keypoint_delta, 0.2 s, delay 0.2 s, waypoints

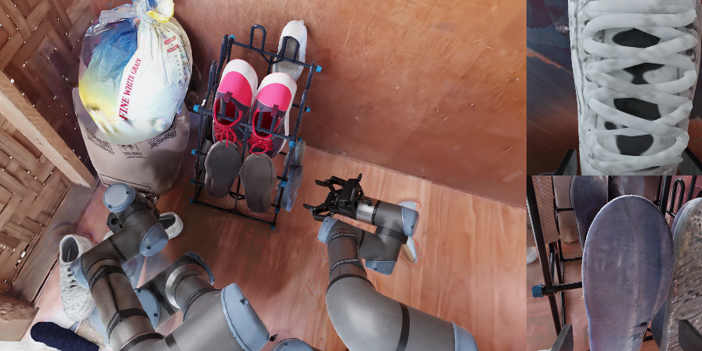R 259 1045 420, -77 48 43, 47 -3 88, 88. L -212 1177 338, 18 98 5, -34 1 94, 87. Camera 1227, 10 91 41, 99 -11 0

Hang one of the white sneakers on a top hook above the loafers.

R500500500500500500500500500 L495504498496500504500500496
